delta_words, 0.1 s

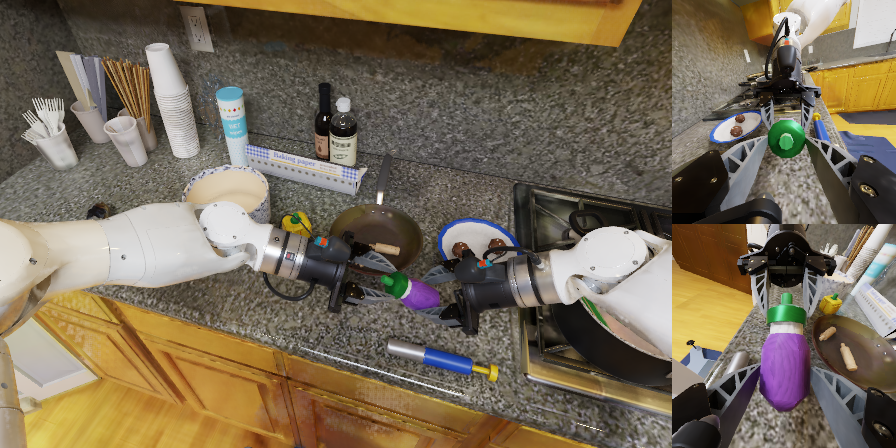R 151 589 384, -77 60 23, 18 -14 97, 50. L 92 558 390, 94 31 -13, -19 17 -97, 45. Camera 668, 0 72 69, 100 0 0

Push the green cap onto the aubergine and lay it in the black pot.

R right 0 tipaway 0 close 42 L right 3 down 2 tipright 1 close 45
